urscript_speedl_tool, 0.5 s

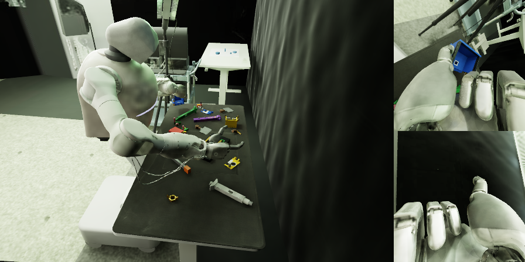R 169 630 949, 61 -11 78, -68 -58 45, 95, tips -67 -41 197, -71 -154 195, -28 -80 96, -7 -84 89, 10 -90 78. L -143 696 1587, -24 50 83, 96 1 28, 75, tips -52 52 198, -53 141 198, -26 77 97, -6 79 93, 13 85 83. Camera 816, 0 53 85, 100 0 0

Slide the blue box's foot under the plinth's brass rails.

speedl(in_tool([0.000, 0.000, 0.000, 0.00, 0.00, 0.00]), a=5) # right
rq_move(0) # right
set_thumb([0.000, 0.000, 0.000]) # right
set_index([0.000, 0.000, 0.000]) # right
set_middle([0.000, 0.000, 0.000]) # right
set_ring([0.000, 0.000, 0.000]) # right
set_little([0.000, 0.000, 0.000]) # right
speedl(in_tool([0.001, 0.006, -0.004, -0.02, -0.01, 0.00]), a=5) # left
rq_move(172) # left
set_thumb([0.000, 0.000, 0.000]) # left
set_index([0.000, 0.000, 0.000]) # left
set_middle([0.000, 0.000, 0.000]) # left
set_ring([0.000, 0.000, 0.000]) # left
set_little([0.000, 0.000, 0.000]) # left
